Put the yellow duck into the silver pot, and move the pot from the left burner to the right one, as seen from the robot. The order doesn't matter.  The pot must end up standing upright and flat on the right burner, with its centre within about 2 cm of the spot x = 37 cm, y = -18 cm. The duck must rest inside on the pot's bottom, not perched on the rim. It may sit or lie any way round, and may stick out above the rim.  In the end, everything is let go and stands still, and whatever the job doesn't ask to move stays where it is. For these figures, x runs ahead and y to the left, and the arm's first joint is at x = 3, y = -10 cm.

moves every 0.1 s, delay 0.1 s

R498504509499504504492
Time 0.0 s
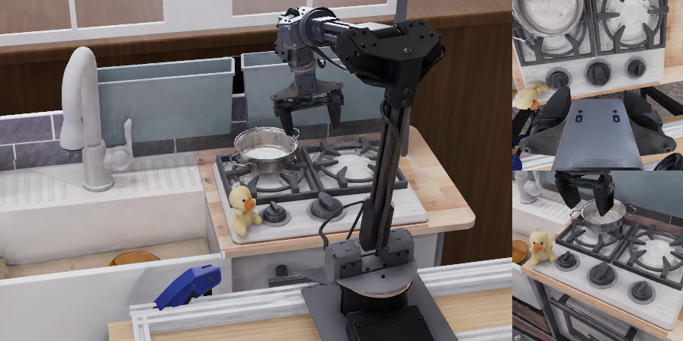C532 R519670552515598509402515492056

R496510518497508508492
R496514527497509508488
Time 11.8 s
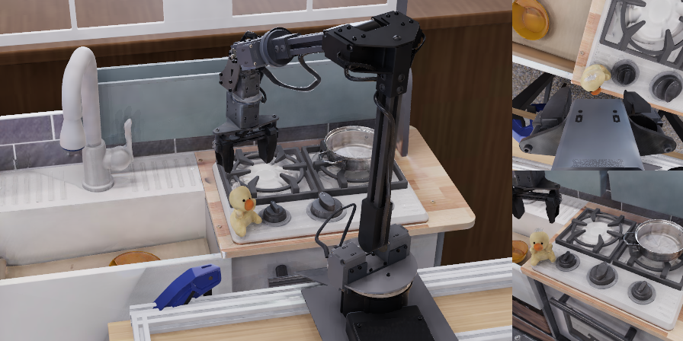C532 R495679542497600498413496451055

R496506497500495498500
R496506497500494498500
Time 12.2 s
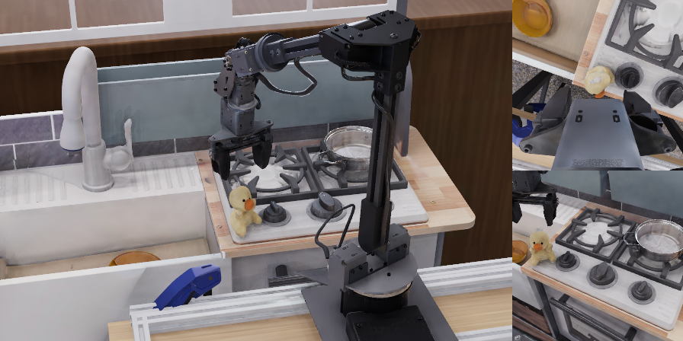C532 R493681541497600498416497446055

R499502499
hold
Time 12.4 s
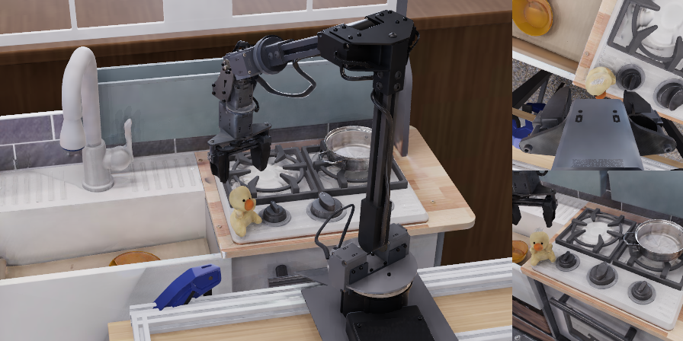C532 R493682541498600498417497445055

hold
hold
R500509500
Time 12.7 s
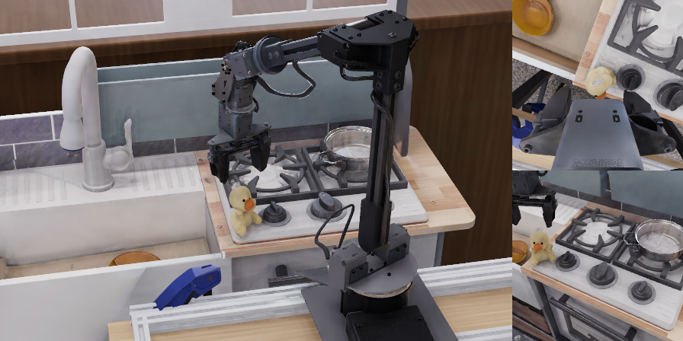C532 R493682541498600499417497445055

R500518500
R500524499
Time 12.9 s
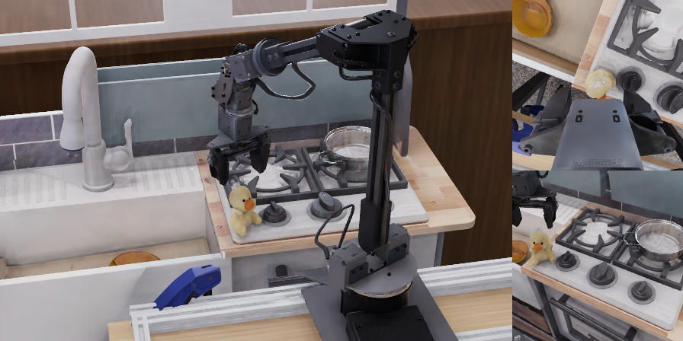C532 R492684541498600500417498444055

R501525499
R501520499
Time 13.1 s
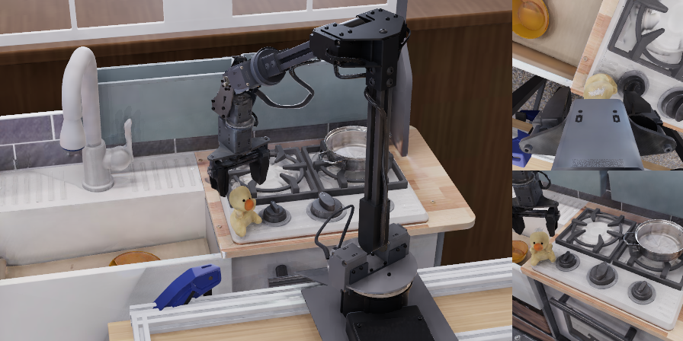C532 R492689541498600500417498444055

R501514499
R500507500499500499460
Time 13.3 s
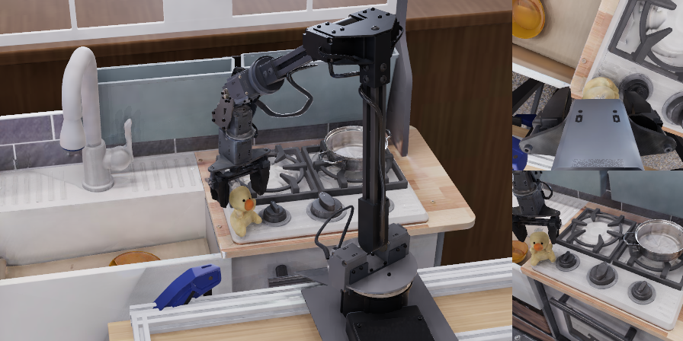C532 R493693541498600499417498444055

R500502500500500499460
R500500500500500500460
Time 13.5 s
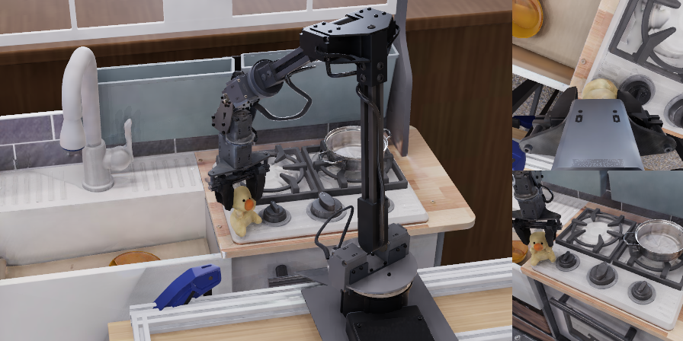C532 R493694541499600498417498444033

R500499500500500500476
R500499500500500500476
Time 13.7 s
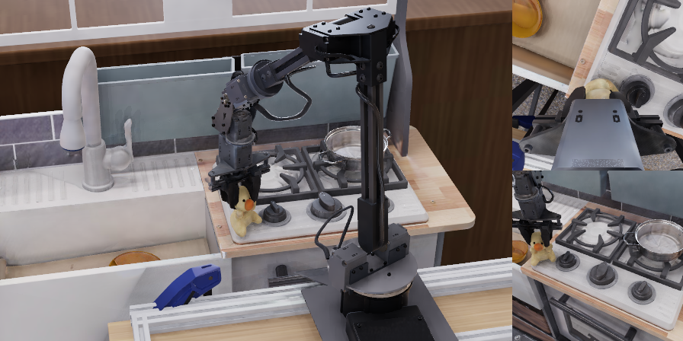C532 R493694541499600498417498444025

R500499500500500500476
R500493500
R500486500
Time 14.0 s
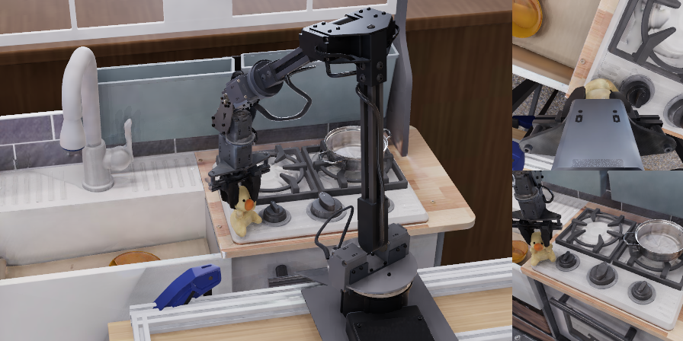C532 R493694541499600498417498444025

R499477501
R498470502
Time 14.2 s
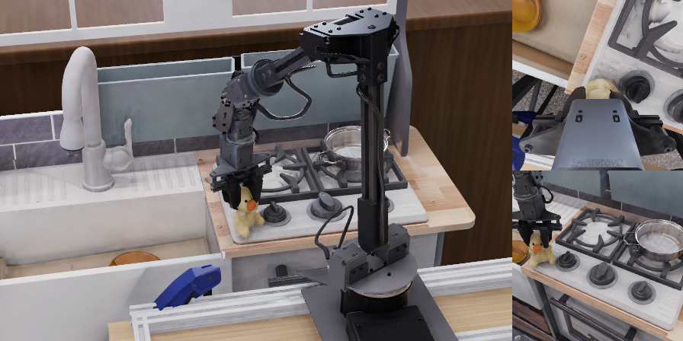C532 R493694540501600496417498444025

R497471504503500502490
R497477503503500502490
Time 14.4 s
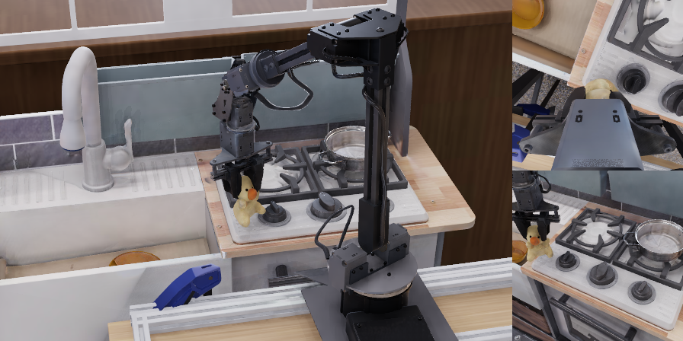C532 R494688540501600496417498444025

R498486502
R498492502
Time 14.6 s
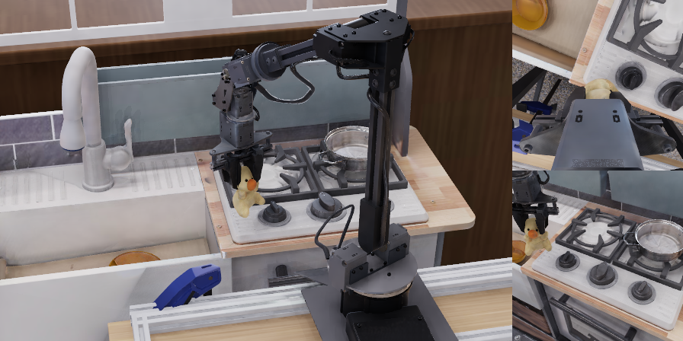C532 R494685540501600496417498444025

R499495501
R499496501
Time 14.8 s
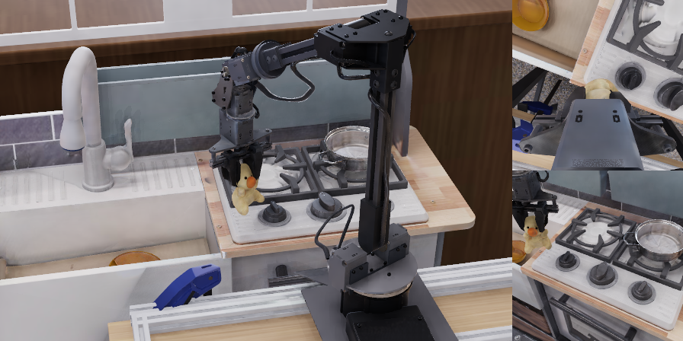C532 R493684540500600497417498444025

R499496501
R499496501
R499497501
R499498501
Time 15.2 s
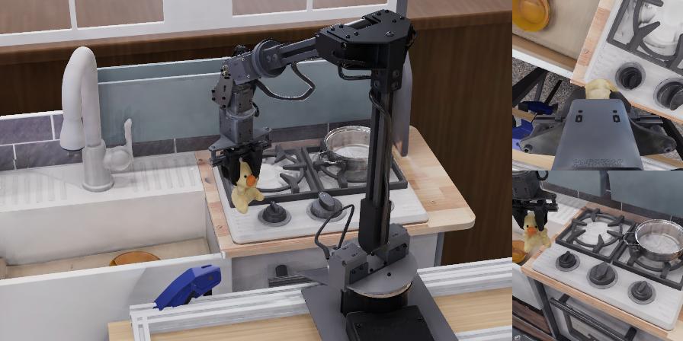C532 R493684540500600497417498444025

hold
hold
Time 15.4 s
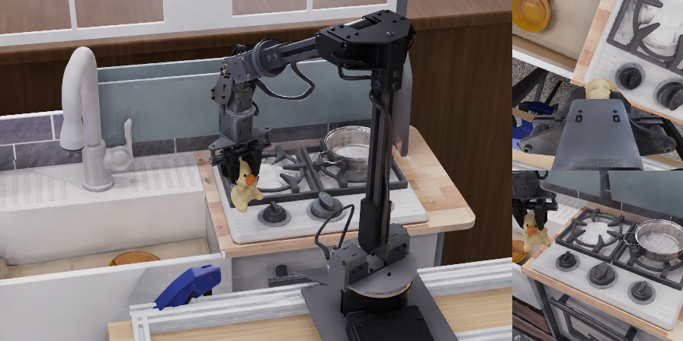C532 R493683540500600498417498444025

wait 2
R509495508
R517489515
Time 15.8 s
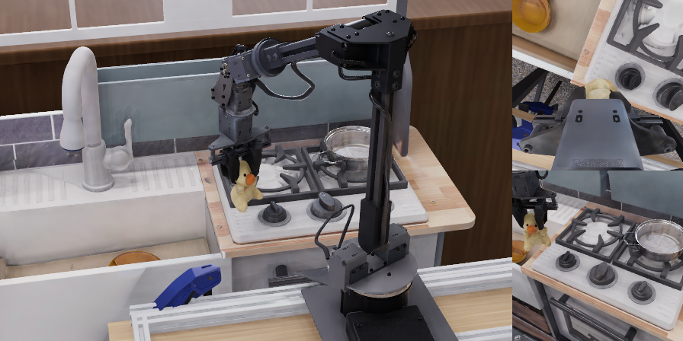C532 R493683540500600497418498443025

R524485521
R528485524
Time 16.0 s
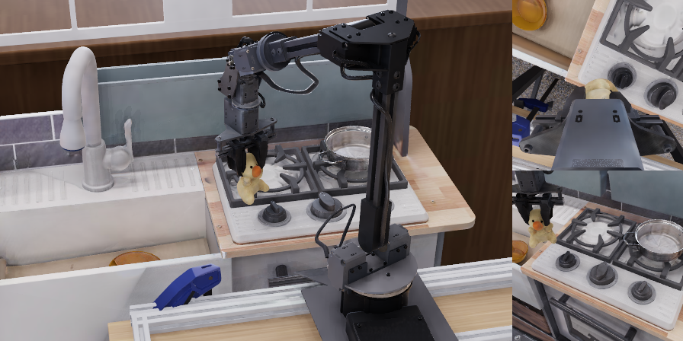C532 R496681543500600497419499442025

R529486525
R520491517
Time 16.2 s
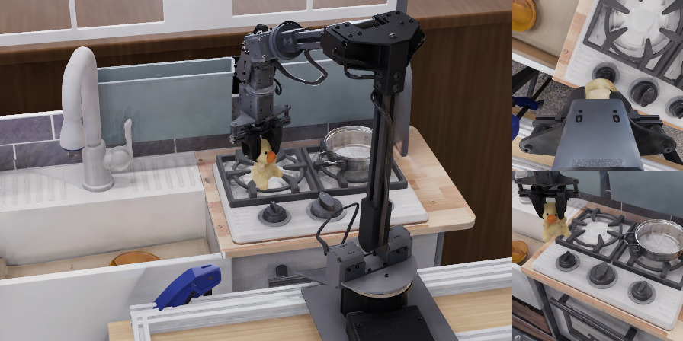C532 R501677548500600498419499441025

R521494517
R525494521
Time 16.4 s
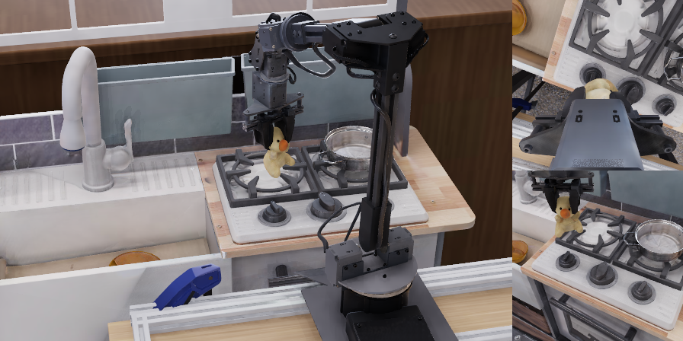C532 R505675551500600499418499442025

R530495525
R522499517499503500490
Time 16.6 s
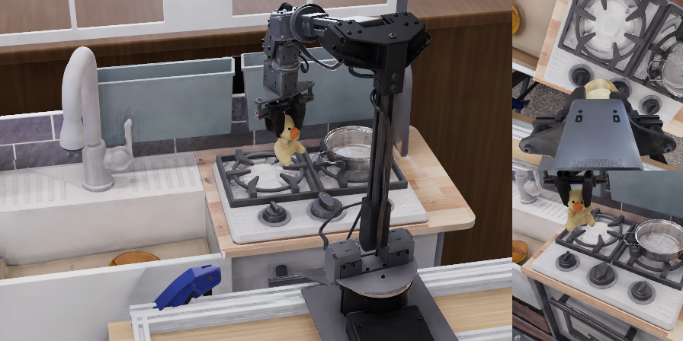C532 R510672556499600501419500441025

R522503516498503500490
R526503521
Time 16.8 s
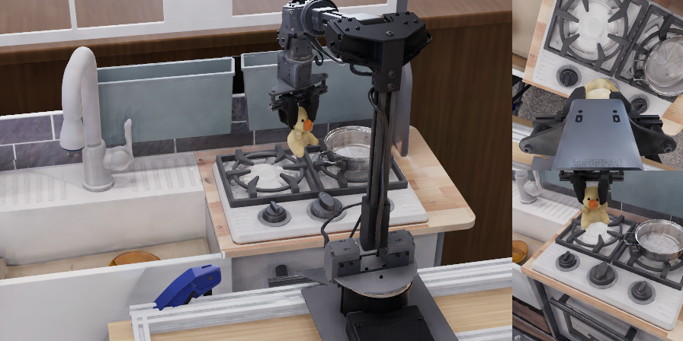C532 R514672559499600501418500442025

R531503525
R523505516498502500490
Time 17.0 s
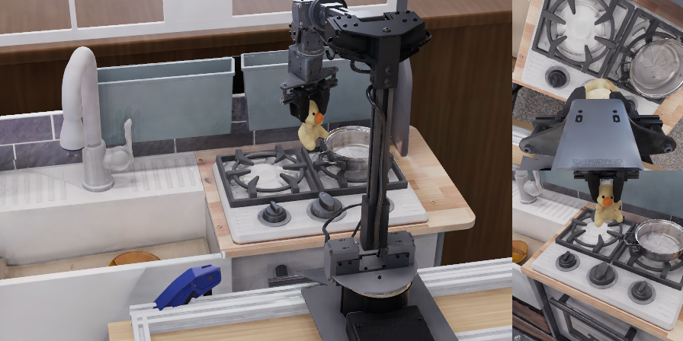C532 R519671564499600501419500442025

R522506516
R525506520
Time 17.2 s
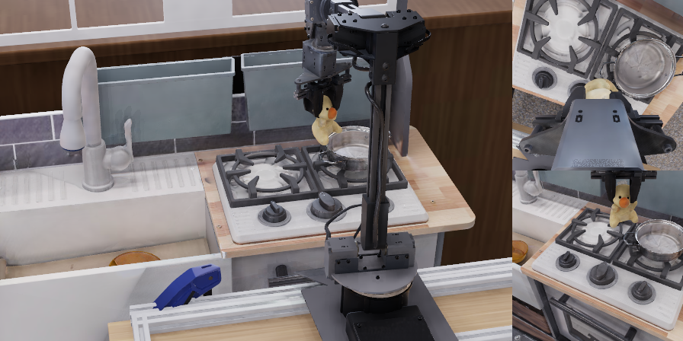C532 R523671567500600501419500442025

R531507524
R523507516498503501490
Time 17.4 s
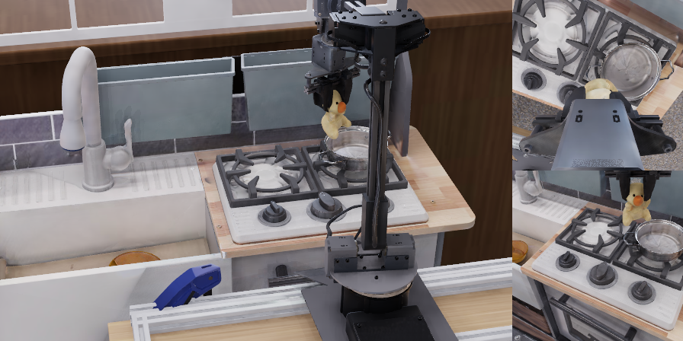C532 R526671570500600501419500441025

R517518511498503501490
R514525510
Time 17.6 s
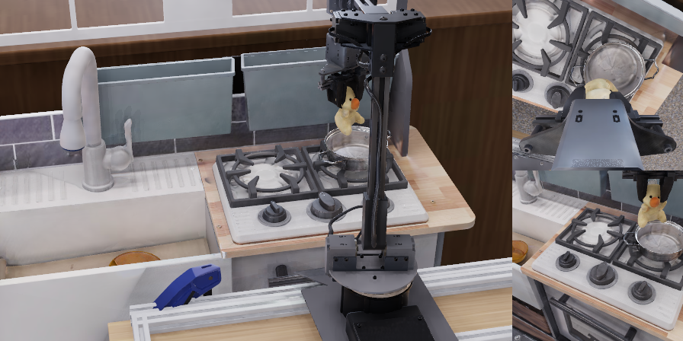C532 R532672574500600500418500443025

R514526510
R512523508
